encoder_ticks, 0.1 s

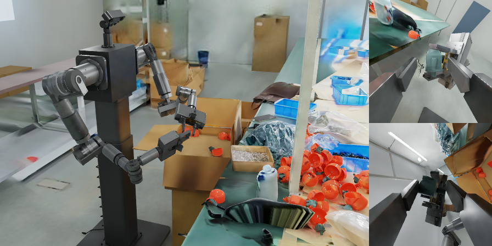R joints 103 -108 -56 -80 82 86 24, 487 -151 441, 55 80 24, -33 47 -82, 41. L joints -114 -99 144 -99 -33 52 -9, 488 -130 452, 24 -91 -35, -84 -37 39, 44. Camera 1031 -1676 1093, -32 88 -34, 94 34 0
3225,822,1411,1137,2984,3028,2317,41,749,922,3687,921,1671,2637,1944,44

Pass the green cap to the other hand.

3225,822,1409,1136,2983,3027,2317,28,748,919,3689,928,1672,2632,1944,10
